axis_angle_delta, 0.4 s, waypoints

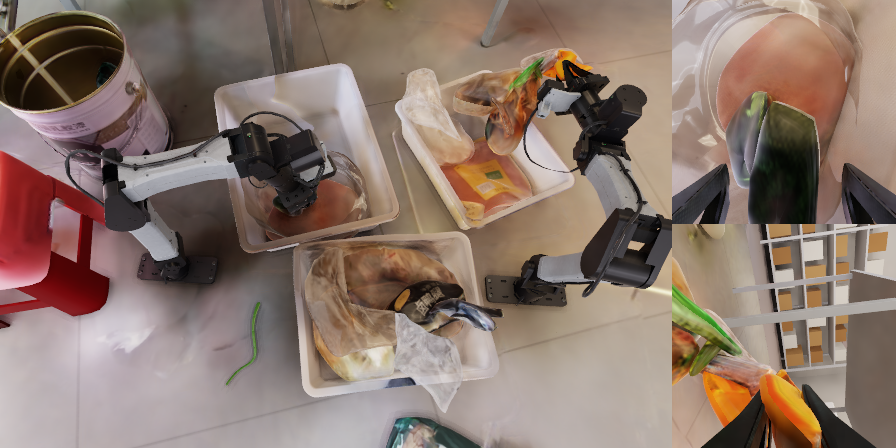R 433 -452 324, 96 28 -1, 4 -10 99, 20. L 144 127 209, 24 -23 -94, -85 -52 -9, 67. Camera -282 28 1020, 39 2 -92, 6 -100 1

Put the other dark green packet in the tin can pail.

right position: 0.0 0.2 -0.2; rotation: -0.02 0.49 0.87 0.2; gripper: 6.9
left position: 0.1 0.1 0.0; rotation: 0.43 -0.75 0.50 0.3; gripper: 0.0
